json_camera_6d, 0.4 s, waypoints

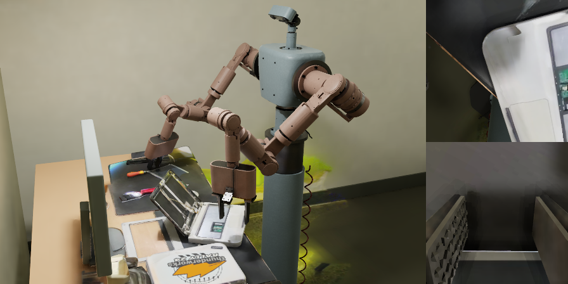R -278 111 2182, -34 71 61, 72 -22 66, 37. L 69 246 1532, 4 94 34, -89 -12 44, 82. Camera 873, 0 -94 -34
{"right": {"position": [-0.278, 0.111, 2.182], "rotation": [-0.605, -0.667, 0.436, 0.718, -0.220, 0.660], "gripper": 0.037}, "left": {"position": [0.069, 0.246, 1.532], "rotation": [-0.456, 0.316, -0.832, -0.889, -0.123, 0.440], "gripper": 0.082}}

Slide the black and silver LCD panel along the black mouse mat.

{"right": {"position": [-0.269, 0.114, 2.174], "rotation": [-0.618, -0.659, 0.430, 0.708, -0.227, 0.669], "gripper": 0.037}, "left": {"position": [0.069, 0.246, 1.532], "rotation": [-0.456, 0.316, -0.832, -0.889, -0.123, 0.440], "gripper": 0.082}}
